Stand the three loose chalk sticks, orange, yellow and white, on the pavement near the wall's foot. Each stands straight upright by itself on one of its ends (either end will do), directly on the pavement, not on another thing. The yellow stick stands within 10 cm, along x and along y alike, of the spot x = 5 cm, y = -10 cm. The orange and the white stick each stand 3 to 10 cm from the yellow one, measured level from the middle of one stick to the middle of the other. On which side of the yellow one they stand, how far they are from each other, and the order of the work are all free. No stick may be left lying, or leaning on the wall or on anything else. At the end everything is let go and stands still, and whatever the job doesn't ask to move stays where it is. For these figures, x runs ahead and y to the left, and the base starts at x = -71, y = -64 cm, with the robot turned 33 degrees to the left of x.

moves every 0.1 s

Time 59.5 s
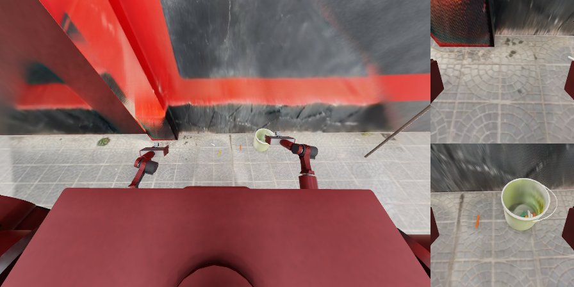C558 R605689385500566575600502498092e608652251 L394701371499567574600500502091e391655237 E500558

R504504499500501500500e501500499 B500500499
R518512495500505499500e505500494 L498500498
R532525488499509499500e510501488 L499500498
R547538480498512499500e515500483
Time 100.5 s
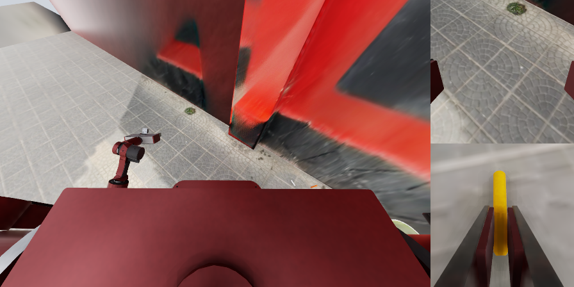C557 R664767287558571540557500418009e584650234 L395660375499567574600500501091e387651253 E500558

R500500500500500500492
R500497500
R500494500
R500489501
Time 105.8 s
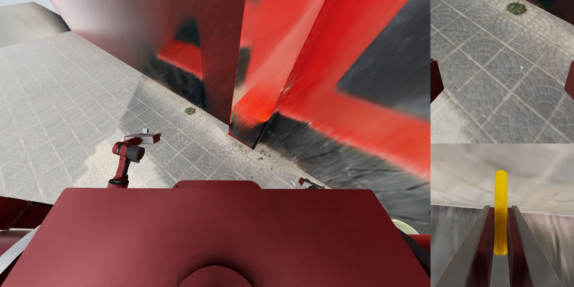C557 R689756323534572560413500549008e632646235 L395660375499567574600500501091e387651253 E500558

R500502500
R500502500
R500502500
R501502501
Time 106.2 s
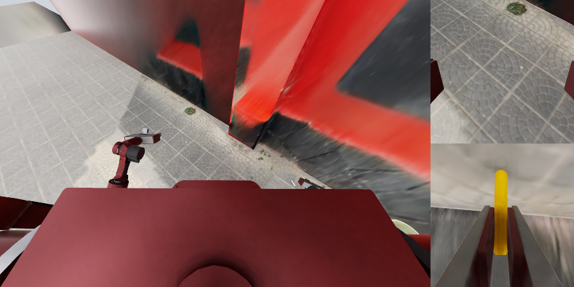C557 R689757323534572560413500549008e633646236 L395660375499567574600500501091e387651253 E500558

R501503501
R500503500
hold
hold
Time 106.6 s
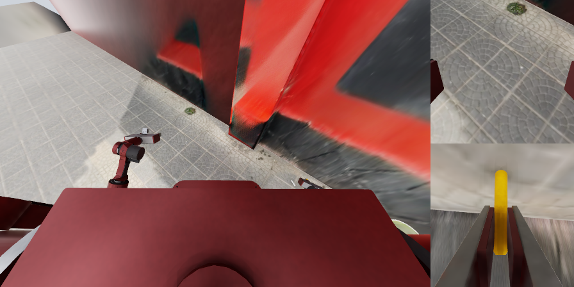C557 R689758323534572560413500549008e634645237 L395660375499567574600500501091e387651253 E500558

hold
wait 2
R501499500500500500530
R500500500500500500530
R500500500500500500512
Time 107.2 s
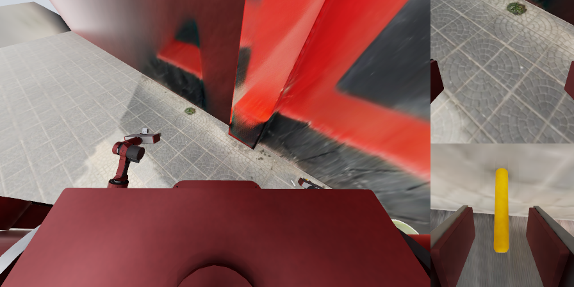C557 R689758323534572560413500549038e634645237 L395660375499567574600500501091e387651253 E500558

hold
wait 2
R500494500
R499489499
R500487498
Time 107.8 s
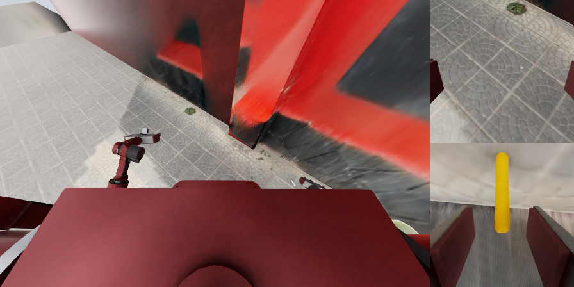C557 R690754324534572560413500550038e632646235 L395660375499567574600500501091e387651253 E500558

R498488497
R498487497
R499487497
R499491498
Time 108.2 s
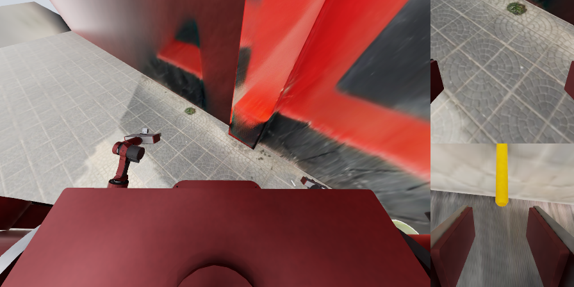C557 R690749323534572560413500549038e628647230 L395660375499567574600500501091e387651253 E500558

R499490498
R498487498
R498487498
R499487498
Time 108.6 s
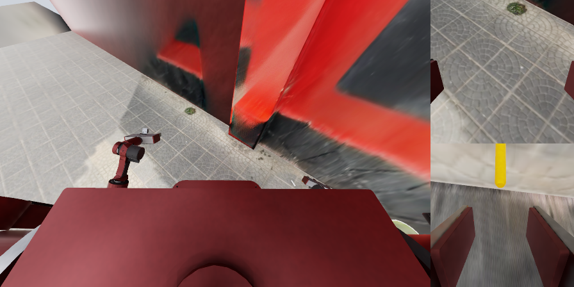C557 R689743323534572560413500549038e624647226 L395660375499567574600500501091e387651253 E500558

R499487498
R499487498
R499492498
R499492499
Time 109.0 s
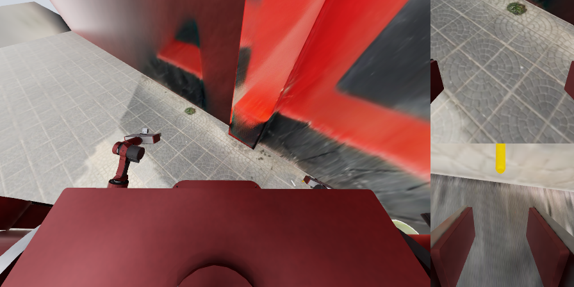C557 R689738322534572560413500549038e622647223 L395660375499567574600500501091e387651253 E500558

R499488498
R499486498
R499487498
R499488498e490501497
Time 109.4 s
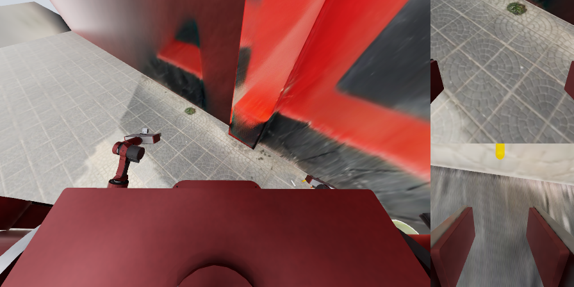C557 R688733321534572560413500549038e621647220 L395660375499567574600500501091e387651253 E500558

R499487498e489502498
R498487499
R499491499
R500497499
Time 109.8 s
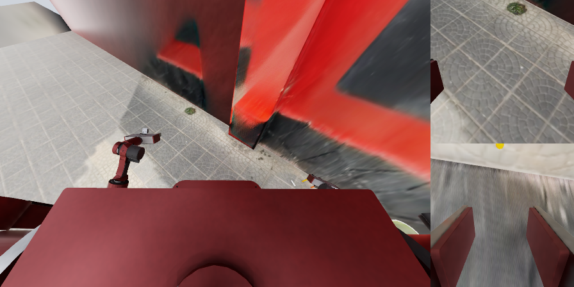C557 R688728321534572561413500549038e618647219 L395660375499567574600500501091e387651253 E500558

hold
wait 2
R499501500501500501500e501499499
R496506499501503505500e503499500
R493512499502507511500e505499503
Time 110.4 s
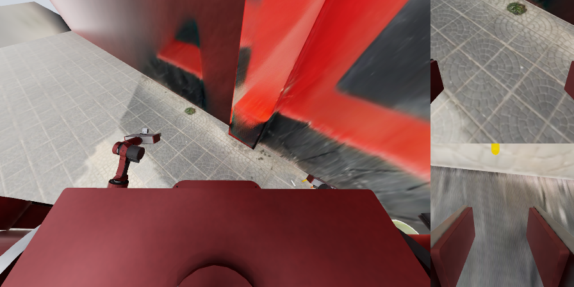C557 R686730320532573560415494553038e619647219 L395660375499567574600500501091e387651253 E500558

R491518498503511517500e508499505
R488522497503515522500e510499507
R486524497503517524500e511498508
R484525496503520527500e513498509
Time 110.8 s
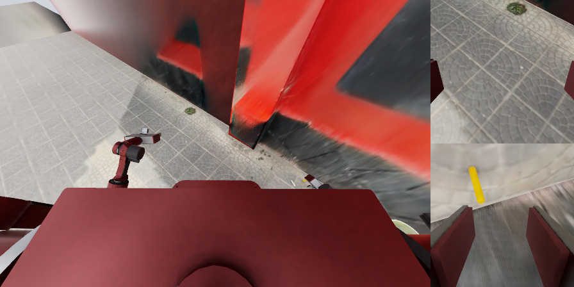C557 R681741318520580557438465570038e623647221 L395660375499567574600500501091e387651253 E500558

R482524495502522530500e514497509
R482522496502524532500e516497510
R482520496502527533500e516496511
R483515497500528533500e516496510
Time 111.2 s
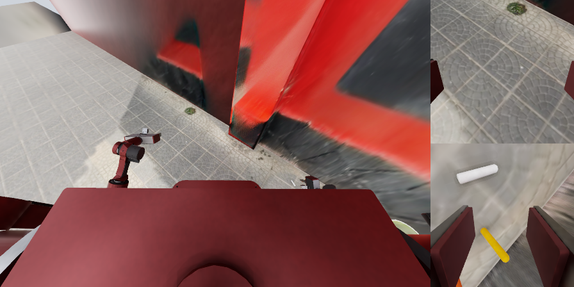C557 R672750316501583556494444583038e629645226 L395660375499567574600500501091e387651253 E500558

R485511498499528533500e516495511
R488507499500529532500e516495510
R491503500499529531500e516494509
R494500501499527530500e515494510
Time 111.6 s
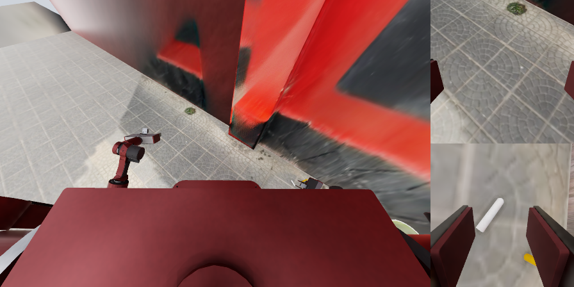C557 R666753316485580558556458572038e636643230 L395660375499567574600500501091e387651253 E500558

R497497503499526528500e514494509
R500494503499524526500e513494507
R502493504499521522500e511495506
R504493504499519519500e509496505
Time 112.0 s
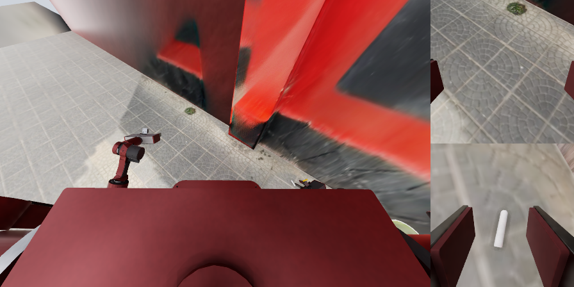C557 R666751317478574564588487546038e641641233 L395660375499567574600500501091e387651253 E500558

R504493504500514515500e508496504
R504494503500510511500e506497503
R503496502500506506500e503498501
R502498501e501499500
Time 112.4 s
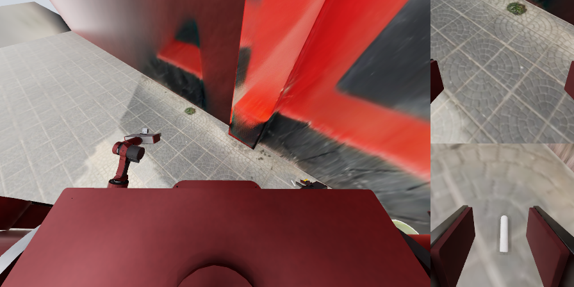C557 R667749318476571566594500534038e643640234 L395660375499567574600500501091e387651253 E500558

hold
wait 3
R501506500
R501512501
R501512503
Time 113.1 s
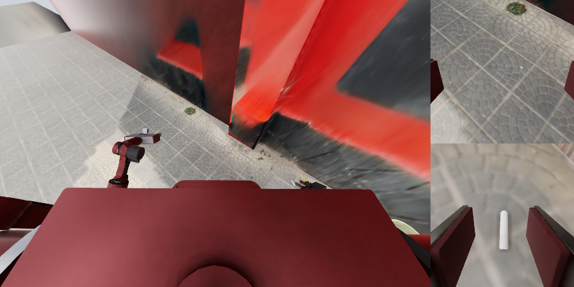C557 R667753318476571566594500534038e644640241 L395660375499567574600500501091e387651253 E500558

R501512503
R501510504
R501504504e503495523
R500507501e502501515
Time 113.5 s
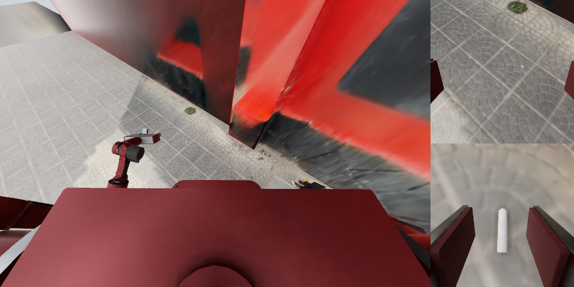C557 R669756318476571566594500534038e649637252 L395660373499567574600500502091e389652251 E500558

R501508501
R501509501
R500509501
R500508501 L501498500
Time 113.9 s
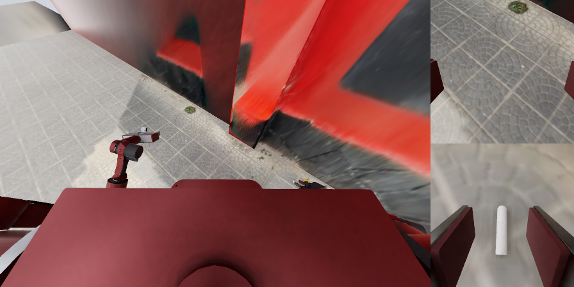C557 R665758316476571566594500534038e646639251 L392659370498567574600500502091e386654251 E500558

R500507501500501500500 L501497500
R501506501 L500496499
R501506500 L500497500
R500505501 L500498500
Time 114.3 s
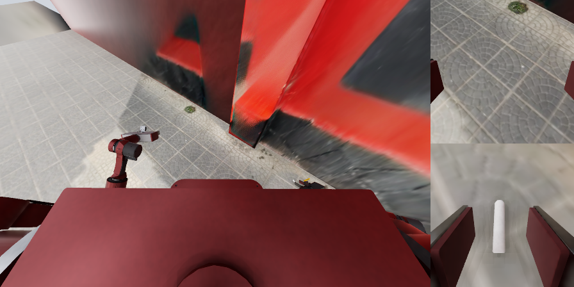C558 R666756317476571566594500534038e646637253 L392655370498567574600500503091e386651251 E500558

R500505500
R500503501 L500498500
R500503501
R501504500
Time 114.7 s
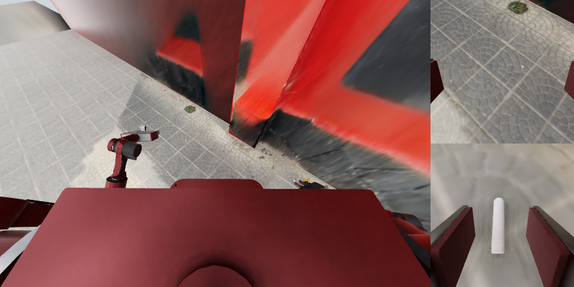C558 R666757318476571566594500534038e646637253 L392653370498567574600500503091e386651252 E500558

R501503500
R500503500
R500503500
R500504500
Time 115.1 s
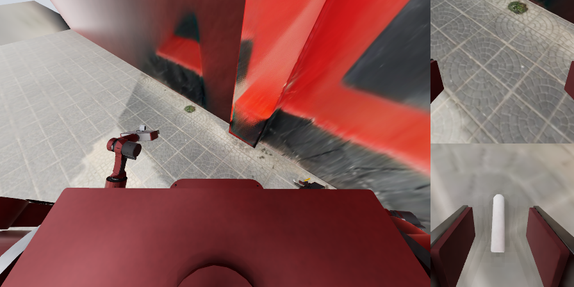C558 R665753315477571566594500533038e643634251 L391649371499567574600500502091e384647254 E500558

R500504501
R500504501
R500502501
R500502500
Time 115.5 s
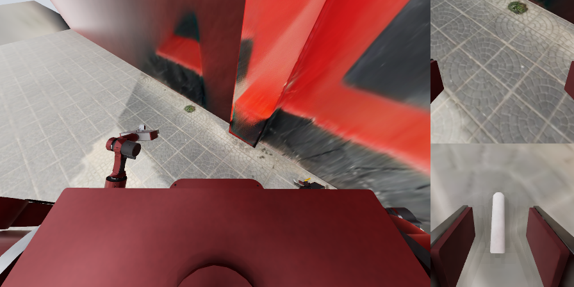C558 R665753315477571567594500533038e643634251 L391648371499567574600500502091e384647254 E500558

R500503500
R500503501
R500502500
hold
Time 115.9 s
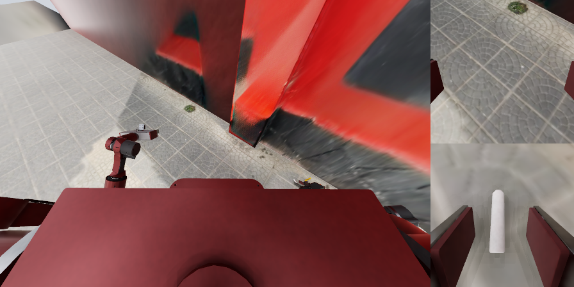C558 R665753315477571567594500533038e643634251 L391647371499567574600500502091e384646255 E500558

hold
hold
hold
hold
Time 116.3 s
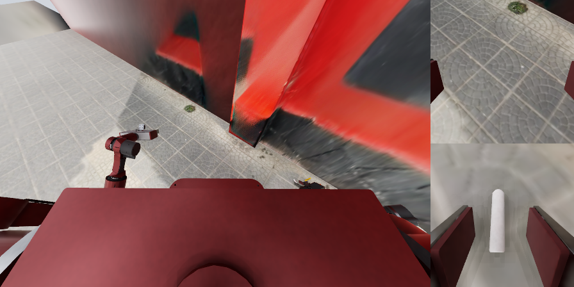C558 R665753315477571567594500533038e643634251 L391647371499567574600500502091e384646255 E500558

hold
R500502501
R501503501
R500502500
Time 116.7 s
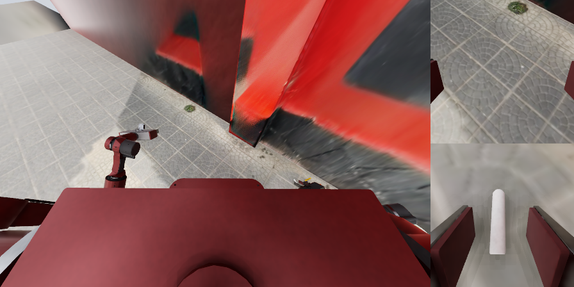C558 R665753315477571567594500533038e643635251 L391646371499567574600500502091e384646256 E500558

hold
hold
hold
hold
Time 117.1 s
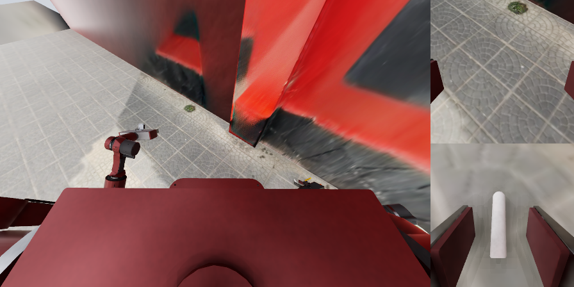C557 R668756320476571567594500534038e646638255 L394649371498567574600500503091e388649256 E500558

hold
R500500500500500500462
R500500500500500500462
R501500500500500500489
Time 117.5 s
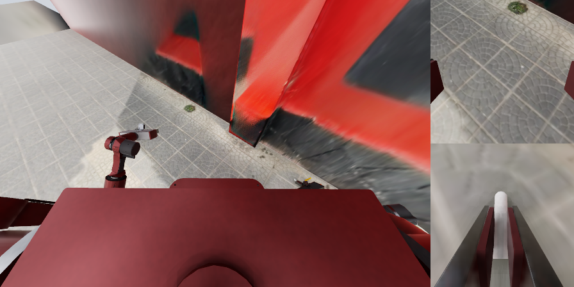C557 R668756320476570567594500534009e646638255 L394649371498567574600500503091e388649256 E500558

R500500500500500500492
R500500500500500500492
R500500500500500500492
R500498500
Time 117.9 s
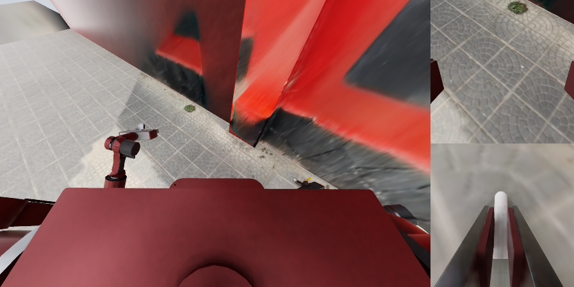C557 R668756320476570567594500534009e647637254 L394649371498567574600500503091e388649256 E500558

R500495500
R500490500
R502487498e496481523 Le501485487
R501491497e495480540 Le501485487
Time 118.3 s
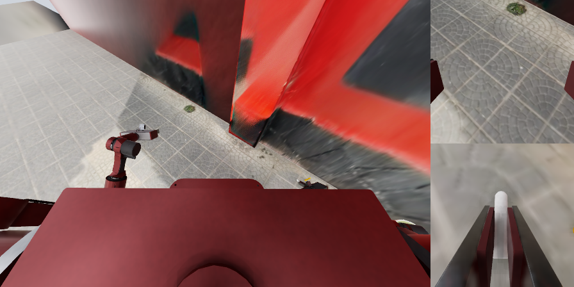C558 R669751314480572567594497533008e644634242 L392647371499567575600500501091e384646255 E500558

R483488503500500504492e500490490 Le501489492
R495485504
R498489495e508496467 L500503500
R502491496e509494481 L500504500
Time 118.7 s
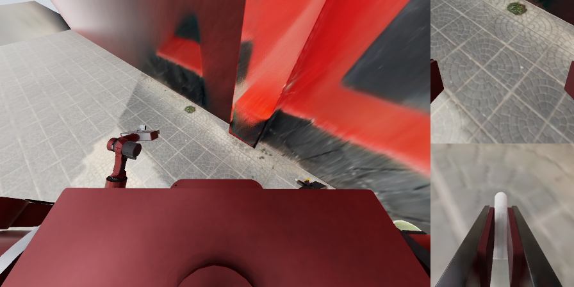C558 R666752318476571566594500534008e647639236 L392653370498567574600500502091e386651253 E500558

R501490499 L500503500
R501494500
R501499499
hold
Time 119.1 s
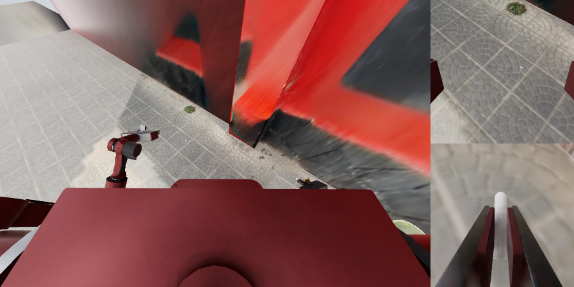C558 R666750319476570567594500534008e649638232 L392653370498567574600500502091e386651252 E500558

hold
R502499500
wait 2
R501499499501495495492
R503499497501489489492
R504500497501488487492
R503500497501488487492
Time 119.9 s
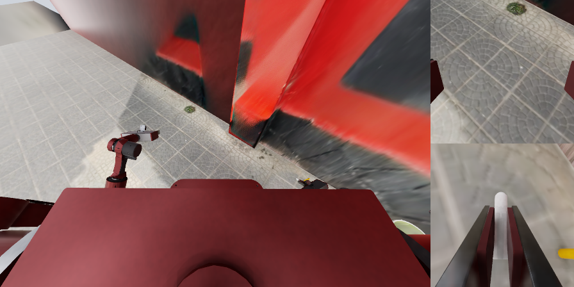C558 R667750318477573564587485548008e650637230 L392653370498567574600500502091e386651252 E500558

R503499497501488488492
R503499497501487488492
R503500497501488487492
R504500497501488487492
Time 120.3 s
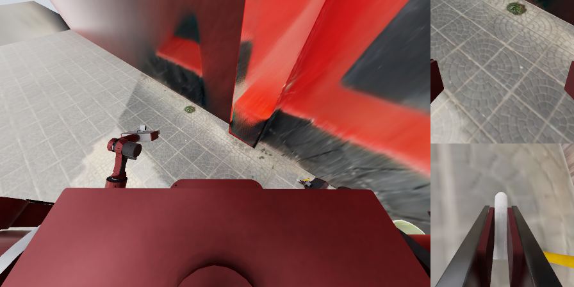C558 R668750317480576561571468563008e651636227 L392653370498567574600500502091e386651252 E500558

R503499497501487488492
R504499497501488488492
R504499497501488487492
R503499497501488487492
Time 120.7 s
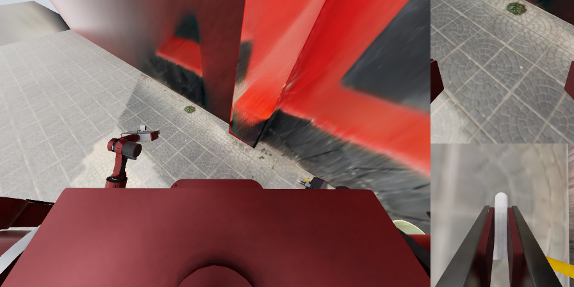C558 R670750315483579559553456573008e652635225 L392653370498567574600500502091e386651252 E500558

R503500497501488488492
R503500497501487488492
R504499497501488487492
R504499497501488487492
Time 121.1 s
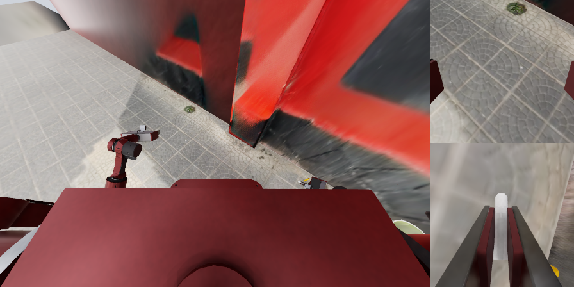C558 R671750314488581558525446580008e653634222 L392653370498567574600500502091e386651252 E500558

R503500497501487488492
R503499497501488488492
R503499497501488487492
R503500497501487487492
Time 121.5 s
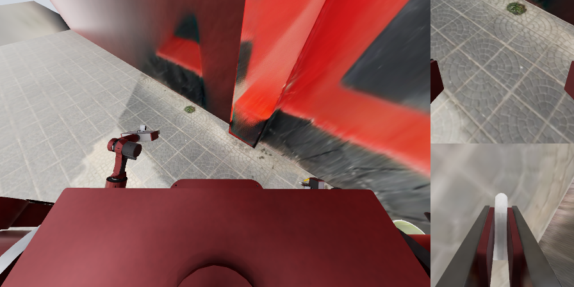C558 R672749313493582557498442582008e654633220 L392653370498567574600500502091e386651252 E500558

R504499497501488488492
R504499497502488488492
R503500497502488487493
R503500497501488487492
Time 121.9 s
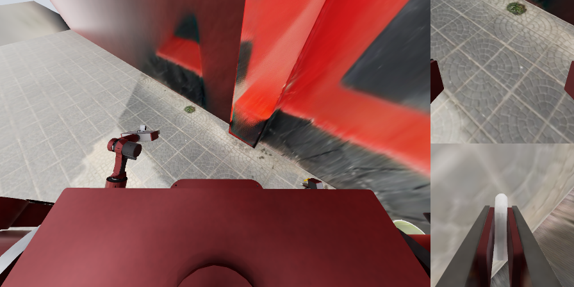C558 R674749312498581558475443578008e655633218 L392653370498567574600500502091e386651252 E500558

R503499498501487487492
R503499498501488488493
R503500497501488488493
R503500497501488487493
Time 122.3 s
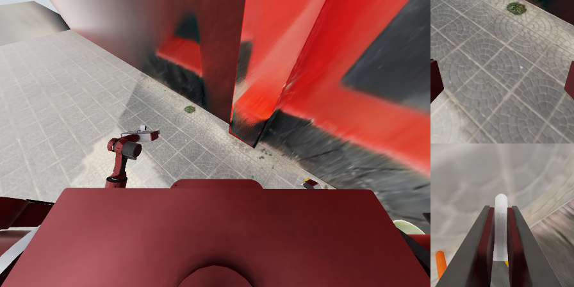C558 R676749311503580560446451569008e655632217 L392653370498567574600500502091e386651252 E500558

R503499498501488487492
R503500497501488488493
R503500497501488488492
R504499498501488487493
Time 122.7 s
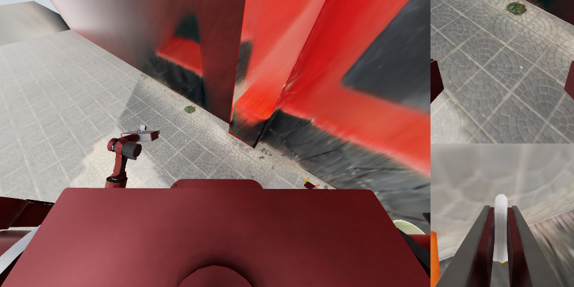C558 R677749309507578562426463556008e656631215 L392653370498567574600500502091e386651252 E500558

R504500498501488487492
R503500497501488488492
R503500498501488488492
R504500498501487487493
